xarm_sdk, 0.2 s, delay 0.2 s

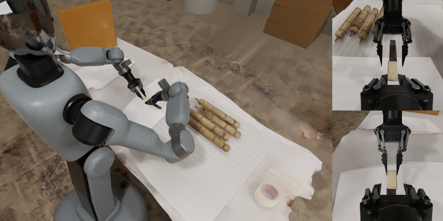R 480 50 108, -3 74 -67, 100 4 0, 55. L 478 91 111, 2 -70 -71, -100 -4 1, 26. Camera -172 -649 1077, 50 43 -75, 65 -76 -1
right.set_servo_cartesian([479.8, 50.0, 108.0, 179.7, -47.6, 92.5])
right.set_gripper_position(463)
left.set_servo_cartesian([477.7, 90.7, 110.8, 179.3, -44.8, -87.2])
left.set_gripper_position(219)

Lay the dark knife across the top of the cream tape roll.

right.set_servo_cartesian([478.3, 50.7, 107.8, 179.9, -47.8, 92.4])
right.set_gripper_position(462)
left.set_servo_cartesian([477.9, 90.7, 111.1, 179.4, -44.8, -87.3])
left.set_gripper_position(0)
